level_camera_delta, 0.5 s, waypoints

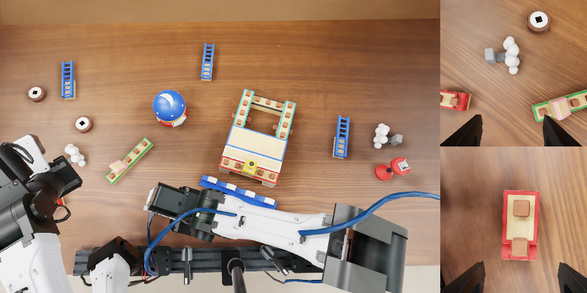R -94 719 56, -34 94 8, 24 0 97, 56. L -350 590 128, -31 82 48, 84 0 54, 43. Camera 780, 0 95 30, 100 0 0

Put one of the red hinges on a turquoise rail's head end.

R485512503500505500499 L500500500500500500501
